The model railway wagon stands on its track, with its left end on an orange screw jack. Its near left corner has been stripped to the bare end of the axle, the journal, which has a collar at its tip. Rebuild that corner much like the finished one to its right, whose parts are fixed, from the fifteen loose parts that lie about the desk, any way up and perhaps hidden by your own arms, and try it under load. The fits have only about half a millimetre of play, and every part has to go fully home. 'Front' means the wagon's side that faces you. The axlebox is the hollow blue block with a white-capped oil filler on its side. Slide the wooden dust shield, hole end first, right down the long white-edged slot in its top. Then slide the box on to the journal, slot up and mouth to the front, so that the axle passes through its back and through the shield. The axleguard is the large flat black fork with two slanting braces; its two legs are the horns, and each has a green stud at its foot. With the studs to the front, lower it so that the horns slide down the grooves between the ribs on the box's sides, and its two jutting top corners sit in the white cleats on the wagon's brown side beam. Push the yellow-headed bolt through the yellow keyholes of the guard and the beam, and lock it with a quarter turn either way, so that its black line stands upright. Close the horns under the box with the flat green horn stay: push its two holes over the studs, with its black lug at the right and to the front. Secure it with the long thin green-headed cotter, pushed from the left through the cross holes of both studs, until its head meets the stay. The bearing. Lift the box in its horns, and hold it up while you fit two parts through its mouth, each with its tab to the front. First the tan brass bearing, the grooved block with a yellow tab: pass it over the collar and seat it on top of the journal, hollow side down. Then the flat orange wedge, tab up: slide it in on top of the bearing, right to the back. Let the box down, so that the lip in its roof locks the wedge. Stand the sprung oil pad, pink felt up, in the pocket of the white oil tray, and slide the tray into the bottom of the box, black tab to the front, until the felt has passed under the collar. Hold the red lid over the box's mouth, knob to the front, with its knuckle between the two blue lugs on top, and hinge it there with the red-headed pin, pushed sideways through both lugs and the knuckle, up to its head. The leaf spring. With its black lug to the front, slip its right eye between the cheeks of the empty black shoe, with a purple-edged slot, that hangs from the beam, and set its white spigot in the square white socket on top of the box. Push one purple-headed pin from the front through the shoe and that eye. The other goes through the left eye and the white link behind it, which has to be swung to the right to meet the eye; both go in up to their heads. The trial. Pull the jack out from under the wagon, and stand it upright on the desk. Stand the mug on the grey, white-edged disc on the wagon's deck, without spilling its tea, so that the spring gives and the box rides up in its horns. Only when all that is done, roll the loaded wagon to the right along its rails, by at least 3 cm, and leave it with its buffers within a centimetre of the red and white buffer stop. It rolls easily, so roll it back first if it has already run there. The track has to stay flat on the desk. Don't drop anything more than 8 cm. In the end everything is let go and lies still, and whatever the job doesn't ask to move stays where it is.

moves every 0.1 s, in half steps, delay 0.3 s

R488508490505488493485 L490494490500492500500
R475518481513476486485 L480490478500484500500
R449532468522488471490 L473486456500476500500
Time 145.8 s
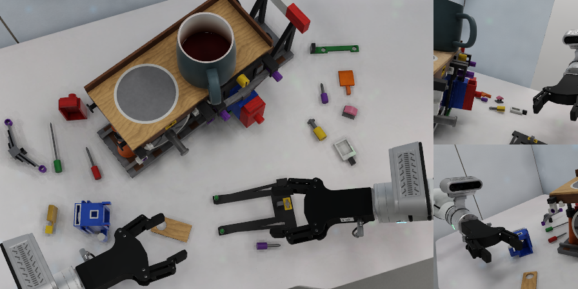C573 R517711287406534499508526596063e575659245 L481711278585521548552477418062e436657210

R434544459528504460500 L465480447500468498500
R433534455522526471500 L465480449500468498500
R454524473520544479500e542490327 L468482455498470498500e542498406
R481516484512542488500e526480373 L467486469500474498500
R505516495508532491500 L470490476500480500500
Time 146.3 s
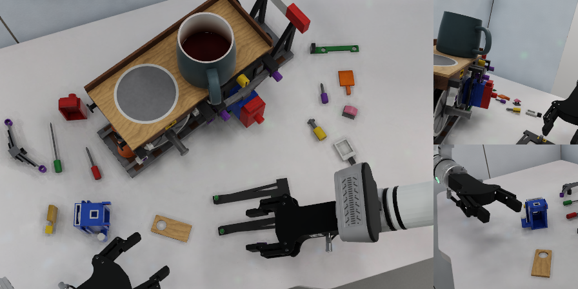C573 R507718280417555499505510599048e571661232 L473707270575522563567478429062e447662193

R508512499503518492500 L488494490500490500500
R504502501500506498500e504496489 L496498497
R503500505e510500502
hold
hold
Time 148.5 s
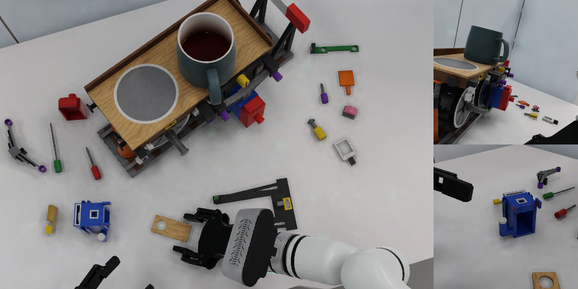C573 R482730282425561524530500595048e576661223 L468704264564521574577477440062e454661179

hold
R500502500500500500474 L494494489500488500500
R500504500500500500474 L490488478500476500500
R500504500500500500484e520496522 L478486465498462500500
R500502498498500500495e527496527 L475484461498456500500
R506502503500498498495 L474490465498462500500
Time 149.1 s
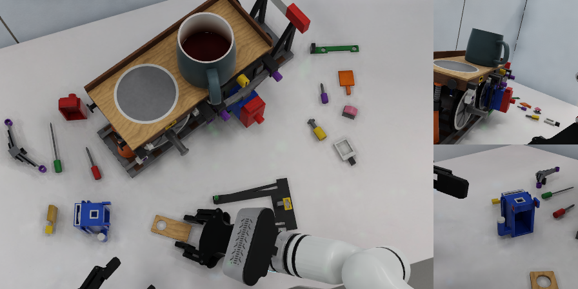C573 R483731282425561524530500595033e578661224 L468703263560521577580478444062e457660175

R505502505502500498495 L479494470496470499500
R504482501500500500505 L489498484498484500500
R500460498e525494509 L493502493
R495430493519478495500e543488530 Le478490478
R492416486538456491500 Le471488472
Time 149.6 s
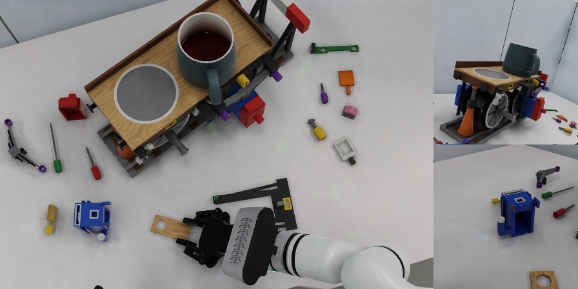C573 R483730282425562523530500595028e581660228 L464700256536521591592477469062e470651160

R487416481555436488500 L491506492
R482422474568422484500 L495504495
R478428478572418483500
R473434483574418485500 Le468488476
R468442488574418487500 Le463486471
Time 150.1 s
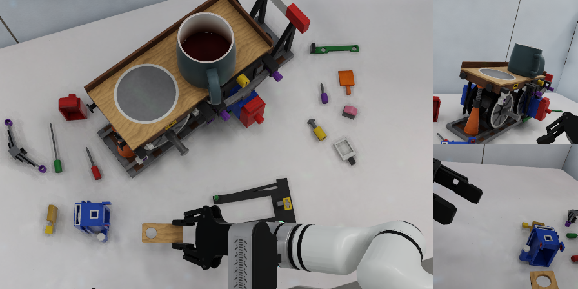C573 R480712279422561515494469595028e589656238 L463700255534521592593478471062e468649156

R465448491573418489500 L491506492
R460456499573418489500
R454464506573420491500e438428592 L504500501
R447472513575420491500e427432576 Le469490480
R445482512573420491500 Le465488479
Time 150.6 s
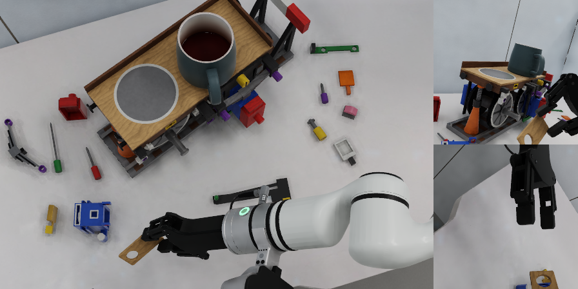C573 R473698275425566500436428527028e588642266 L463700255534521592593478470062e465648153

R439490521572420493500 L495504495
R432496528572422495500
R425504531570422495500 L504500501
R423510531568422494500 Le476492487
R432518528558438496500e412494484 Le472492487
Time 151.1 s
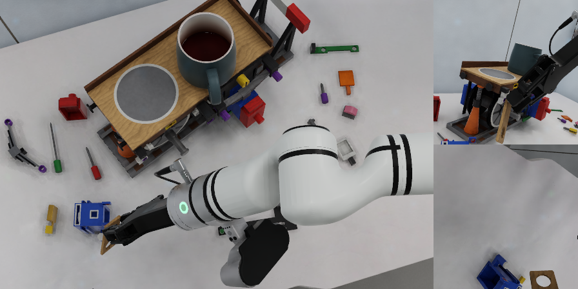C573 R460695280434575495448449431028e568625283 L463700255534521592593478470062e461646151

R441524520545450496500e425508476 L496502497
R468536506523472496500
R484536497504494499500
R495522495
R498504498 Le485496495
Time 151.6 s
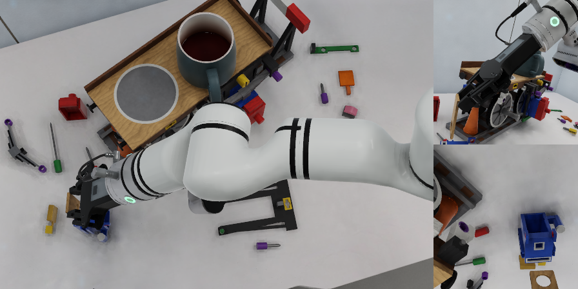C573 R445701288439579499500499400028e547621283 L463700255534521592593477470062e458646150

R498496502 Le487498495
R497496504
R497496504
R497496504
R499498504
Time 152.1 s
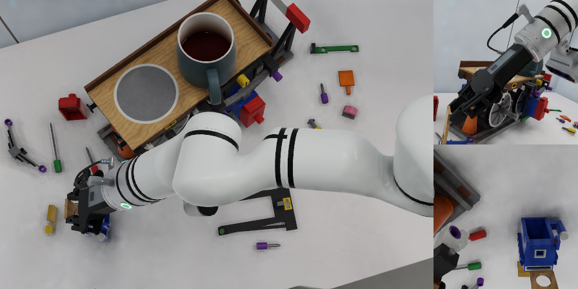C573 R443705287440580498502500400028e545623281 L464700255535521591593477470062e457645149

hold
hold
hold
R502502500500500502500
R504508501497500504500
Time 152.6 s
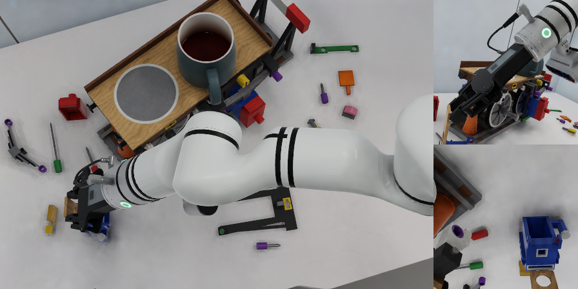C573 R443704287440580499502500400028e545623281 L464700255534521591593477470062e457645149

R504510501
R502510502
R498508498
R500510498
R500506498
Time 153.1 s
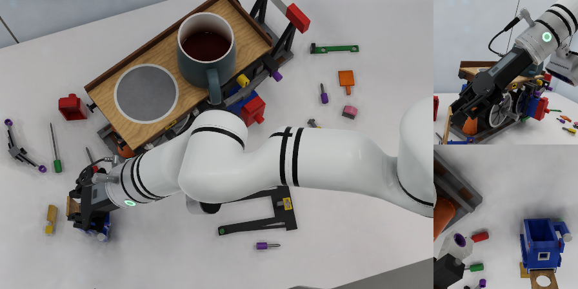C573 R444705288438579498502499400028e546624280 L464700255534521591593477470062e457645149

R502504500
hold
hold
R500514500
R500526500
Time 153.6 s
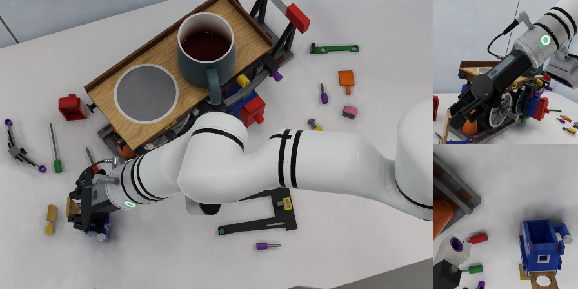C573 R444706288438579498502499400028e546625280 L464700255534521591593477470062e457645149

R500530498
R499530496
R499530496
R501528496
R501522496
R498516498
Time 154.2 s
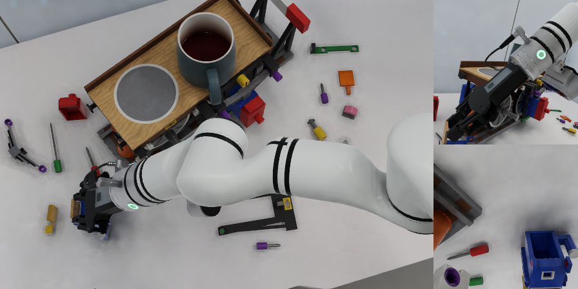C573 R444713288438579498502499400028e544628278 L464700255534521591593477470062e457645149

R498508498
R500502498
R500502498
hold
hold
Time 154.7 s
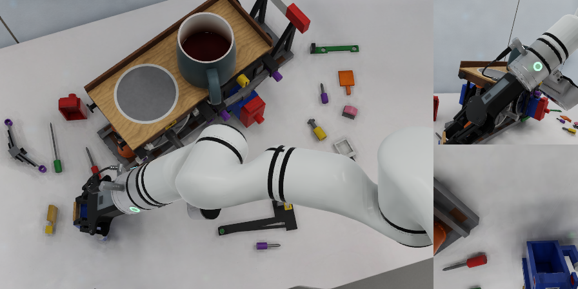C573 R444716288438579498502499400028e543631275 L464700255534521591593477470062e457645149

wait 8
R502502498500500500514
R502502498500500500508
hold
hold
hold
hold
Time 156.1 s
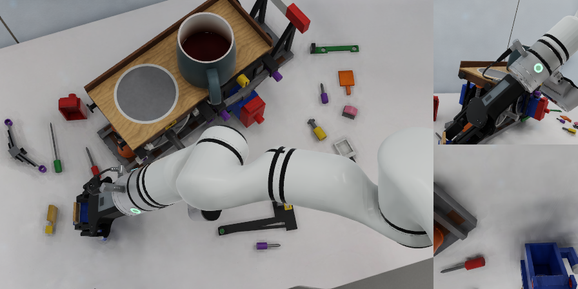C573 R444717288438579498502499400037e543631275 L464700255534521591593477470062e457645149

R510486502
R518472501
R531452508
R543438510
R548438515
R550446515505500497500
R545474510
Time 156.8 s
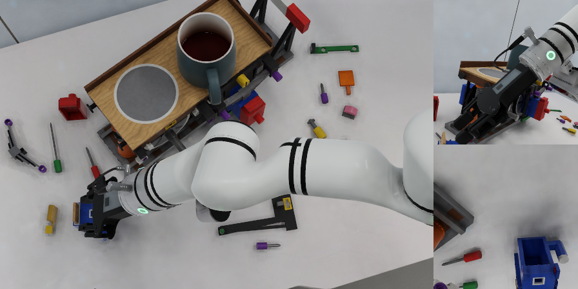C573 R448709286438578497502497400036e550627280 L464700255534521591593477470062e457645149

R539496509504498499500
R525504507
R507500505
hold
hold
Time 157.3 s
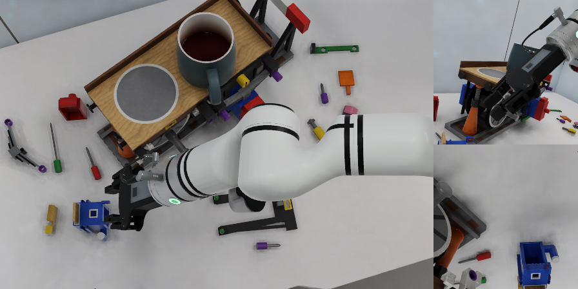C573 R458701288439579498502500400036e560621285 L464700255534521591593477470062e457645149

hold
R488520500500500500518
R480542498500498500518
R473560493500498500511
R467568492
R471556491
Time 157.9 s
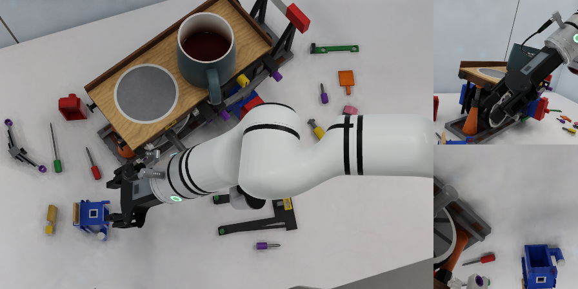C573 R457704289439579499503501400047e559622285 L464700255534521591593477470062e457645149

R478538488
R483524493
R487520494
R489520496
R489518496
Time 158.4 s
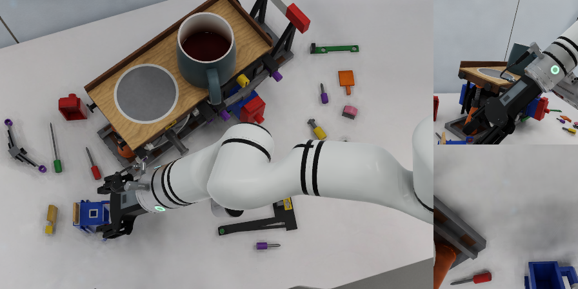C573 R452717289439579499503501400053e551630279 L464700255534521591593477470062e457645149

R492510497
R496502497
hold
hold
R498500500500498500472
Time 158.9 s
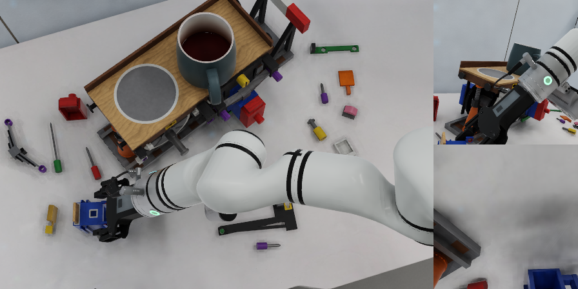C573 R450721288439579499503500400053e548633276 L464700255534521591593477470062e457645149

R498500500500498500472
R500500498500500500482
R500500498500500500490
R500500500500498500490
R500500502500500500490
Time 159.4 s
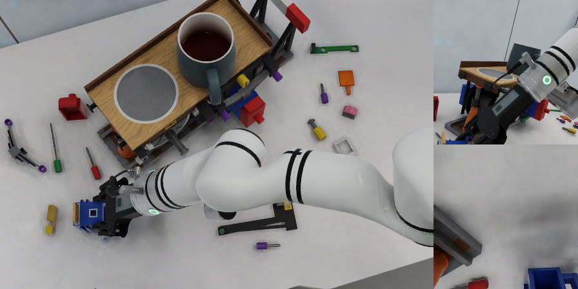C573 R449721288439579498503501400036e548633276 L464700255534521591593477470062e457645149

R500478500
R502456498
R540444505502518500490
R580450505502536498490
R566464508506524501490e576492518
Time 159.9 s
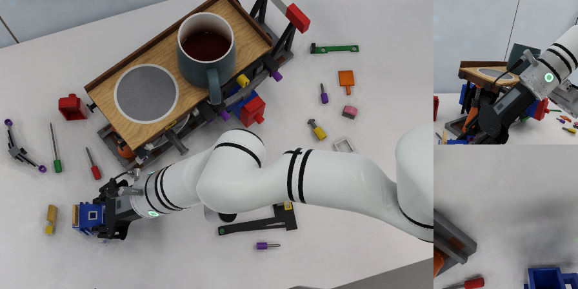C573 R449718287439579498503499400036e550632277 L464700255534521591593477470062e457645149

R590474521508540501490e594534489
R620484522504562499490
R634498535502570498490
R630504546500576498490
R604512552500568498490
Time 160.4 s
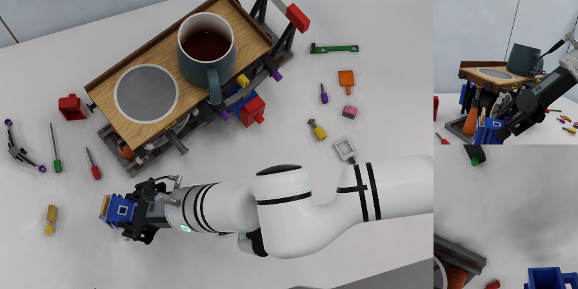C573 R463709287440579512478499402036e564630281 L464700255534521591593477470062e457645149

R576516553500558500490
R530510548500534500490
R495508538500512498490
R486502520
R493500503e495488515
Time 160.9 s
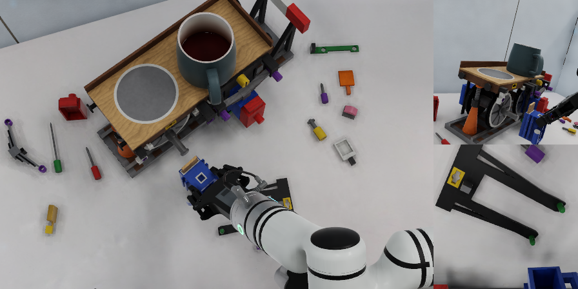C573 R492710300460579547424500435036e578645268 L464700255534521591593477470062e457645149

Re500488512
R499498504
hold
hold
hold
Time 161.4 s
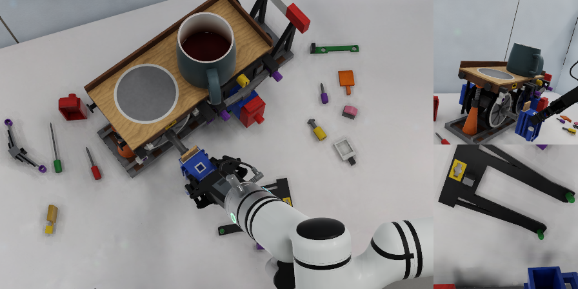C573 R491711303462579548422500438036e575645269 L464700255534521591593477470062e457645149

hold
R497500506500502500490
R492500511500504502490
R488498510
R488498508e485480524
R490500510e487474528
R491498517
R494498509
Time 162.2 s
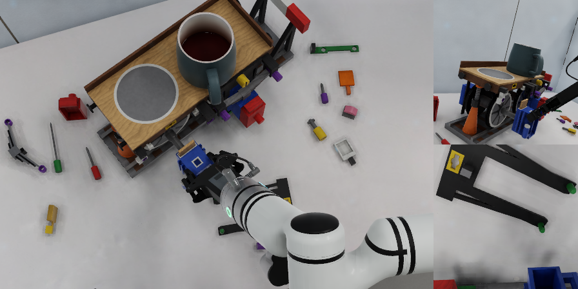C573 R489711305463579549420500440036e573644270 L464700255534521591593477470062e457645149

hold
hold
hold
R493500507
R487500516
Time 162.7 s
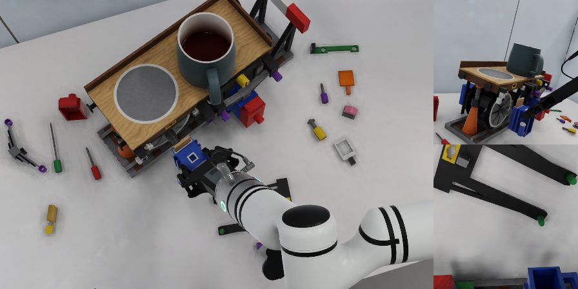C573 R488711307462579549421500439036e572641273 L464700255534521591593477470062e457645149

R484498519
R483498517e481480517
R485498514e482478519
R489498514
R492500513
R490500512
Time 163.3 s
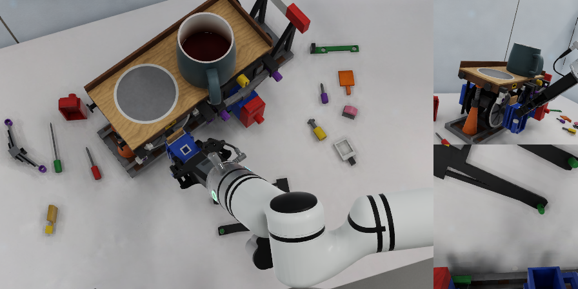C573 R485711311463579548420499439036e569639275 L464700255534521591593477470062e457645149

R495500507
R498500502
Re495494505
hold
hold
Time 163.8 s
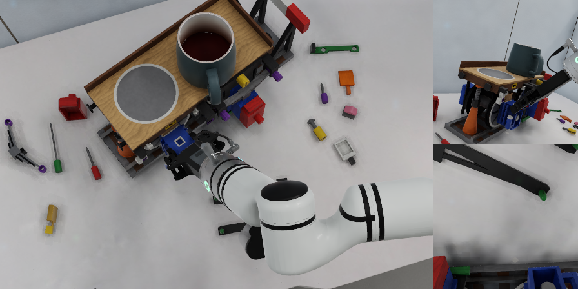C573 R483711313462579549421500439036e566637277 L464700255534521591593477470062e457645149

hold
hold
R502506500
R502510500
R500512500
R500514498
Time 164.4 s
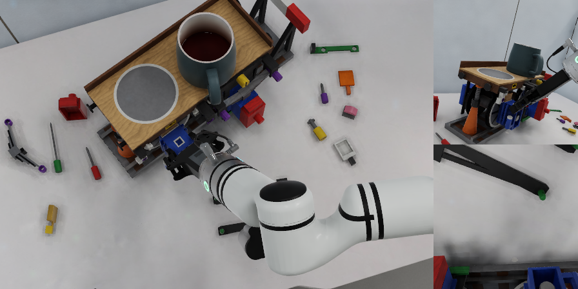C573 R483711313462579549421500439036e566636277 L464700255534521591593477470062e457645149

R500508498
Re495492507
Re495490507
hold
hold
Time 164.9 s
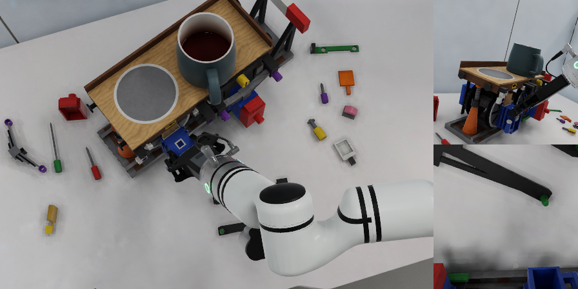C573 R483713313463579549421500439036e566637277 L464700255534521591593477470062e457645149

hold
R500500500500500500514
R500500500500500500507
hold
hold
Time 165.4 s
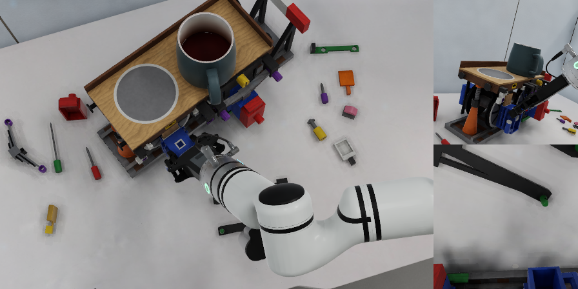C573 R483713313463579549421500439037e566636277 L464700255534521591593477470062e457645149

hold
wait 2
R505486493
R513472484
R540468473498484498500
R565470465499466494500
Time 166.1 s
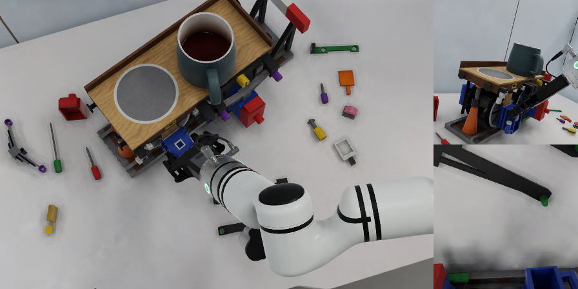C573 R483713313462579549421500439043e567635278 L464700255534521591593477470062e457645149

R601488470498442489500
R617500471498424489500
R632502482498426489500
R619496481498426491500
R592484499499438496500
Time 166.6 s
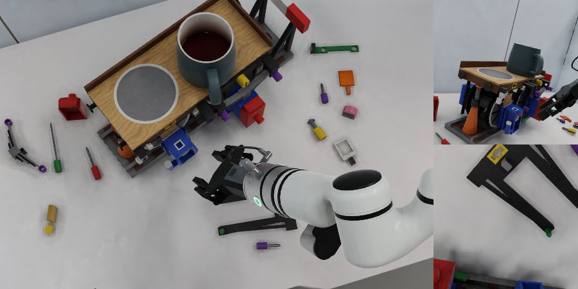C573 R496708302451582531448501414043e584623281 L464700255534521591593477470062e457645149

R581484493496440497500e571514456
R581492482494442499500e574538453
R576492461487442502500e563540457
R545488455486456508500e545530468
R521486465488476508500e526518480
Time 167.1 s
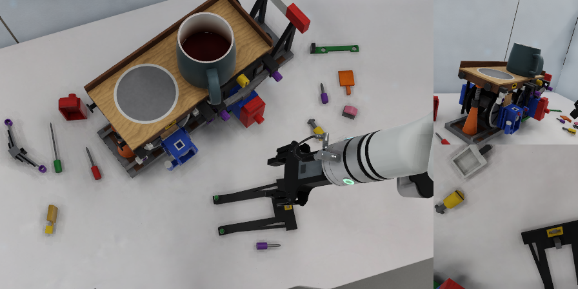C573 R517710299451587509491505401043e597601282 L464700255534521591593477470062e457645149

R509498483491500502500
R501502496
hold
hold
hold
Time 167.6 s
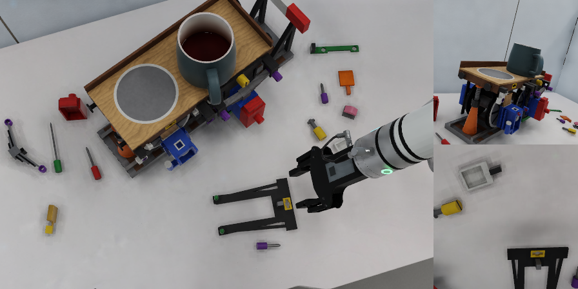C573 R526709295451587492516500401043e605607277 L464700255534521591593477470062e457645149

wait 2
R494522499500500500482 L504508523497508506460
R490546498500500500482 L508516544496518509460
R483564493500498500489 L516526578497532518471
R479572494 L520538601493540525490
R479558494 L523538616493544529500
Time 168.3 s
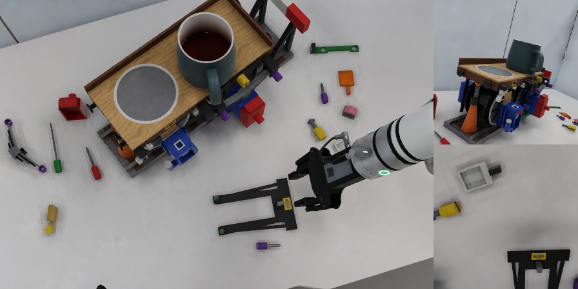C573 R526712295451587492516500401032e604609277 L464701258537523590592478467041e453646152

R483540493 L522540620495546529500
R487528495 L522538622495548529500
R490524498e493528493 L522536620495546529500
R490520498e494526491 L524528600496538524500
R493522495 L527522584497530518500
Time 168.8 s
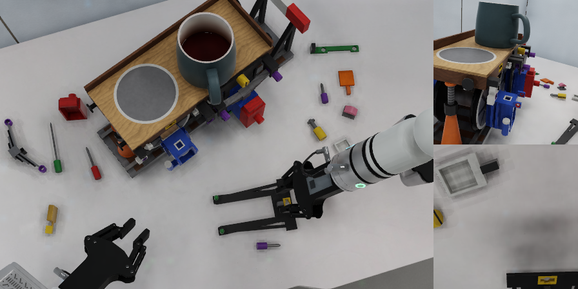C573 R522725294451587491517500401026e598620277 L469712284560539570578492438022e428654179

R497512495 L533516555499518508500
R498504498 L537510533500508500500
L530514516
L524510513
L523508510
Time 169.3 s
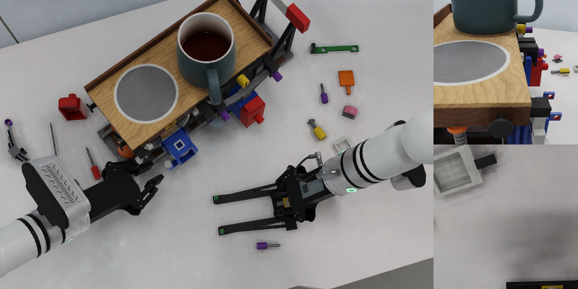C573 R520730293451587491517500401026e596625276 L474719305567552552561501421022e423650216

L523508510
L515504507
L510500502
L504498501
hold
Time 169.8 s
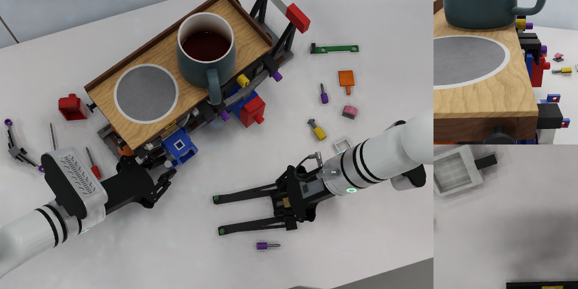C573 R520730293451587492517500401026e596625276 L478722308568552552560501420022e428650222

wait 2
R500500500500500500475 L502500498500500500479
R500500500500500500475 L502500498500500500479
R500500500500500500487 L500502500500500500490
R500500500500500500495 L500502500500500502490
R500500500500500500495 L500502500500500502490
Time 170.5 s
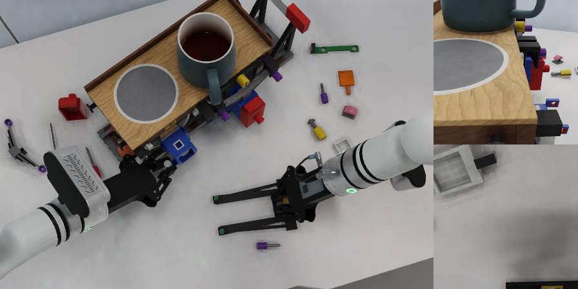C573 R520730293451587492517500401010e596625276 L479722308568552552560500420011e429650222

R500500500500500500495
hold
hold
hold
hold
